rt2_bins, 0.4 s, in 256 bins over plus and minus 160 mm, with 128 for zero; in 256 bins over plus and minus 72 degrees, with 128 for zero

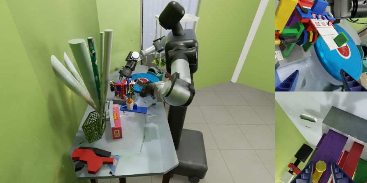R 449 -47 125, 33 72 -61, -87 -2 -50, 30. L 237 88 195, 57 -71 -42, -40 -68 61, 68. Camera 58 1124 886, 17 -81 -57, -98 -20 0

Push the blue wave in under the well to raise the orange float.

0 126 125 130 128 128 128 179 128 128 128 128 128 128 83
